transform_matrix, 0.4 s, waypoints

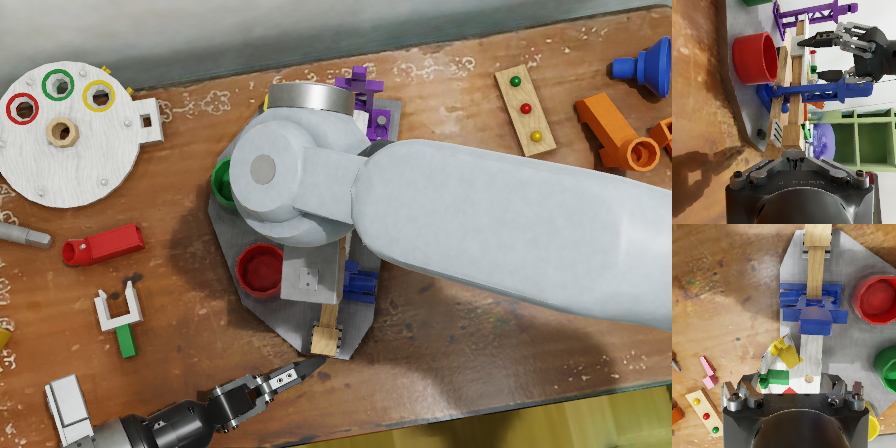R 526 -23 71, 23 -18 -96, 14 98 -15, 75. L 356 29 60, 45 -86 -25, 6 -25 97, 0. Camera 308 -7 864, 23 2 -97, 0 -100 -2
right matrix: -0.964 0.136 0.228 0.526 0.097 0.980 -0.176 -0.023 -0.248 -0.148 -0.958 0.071; gripper: 0.075
left matrix: 0.893 0.062 0.446 0.356 0.447 -0.251 -0.859 0.029 0.058 0.966 -0.252 0.060; gripper: 0.000

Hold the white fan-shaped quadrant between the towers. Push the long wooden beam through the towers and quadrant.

right matrix: -0.964 0.136 0.228 0.527 0.096 0.980 -0.176 -0.023 -0.247 -0.148 -0.958 0.071; gripper: 0.035
left matrix: 0.891 0.059 0.449 0.370 0.449 -0.253 -0.857 0.028 0.063 0.966 -0.252 0.061
